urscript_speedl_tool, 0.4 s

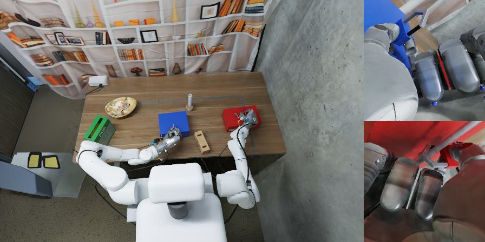R 420 1231 733, -13 74 66, -97 3 -23, 5, tips -49 -154 230, -49 -164 230, -27 -142 136, -6 -143 132, 16 -145 129. L -68 1224 606, -2 9 100, 99 -16 4, 3, tips -42 163 220, -43 176 223, -21 153 128, 0 156 123, 20 157 118. Camera 1345, -1 88 47, 100 1 0

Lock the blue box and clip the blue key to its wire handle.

speedl(in_tool([0.000, 0.000, 0.000, 0.00, 0.00, 0.00]), a=5) # right
rq_move(255) # right
set_thumb([0.000, 0.000, 0.000]) # right
set_index([0.000, 0.000, 0.000]) # right
set_middle([0.000, 0.000, 0.000]) # right
set_ring([0.000, 0.000, 0.000]) # right
set_little([0.000, 0.000, 0.000]) # right
speedl(in_tool([0.004, 0.001, 0.000, 0.41, 0.06, -0.03]), a=5) # left
rq_move(255) # left
set_thumb([0.000, 0.000, 0.000]) # left
set_index([0.000, 0.000, 0.000]) # left
set_middle([0.000, 0.000, 0.000]) # left
set_ring([0.000, 0.000, 0.000]) # left
set_little([0.000, 0.000, 0.000]) # left
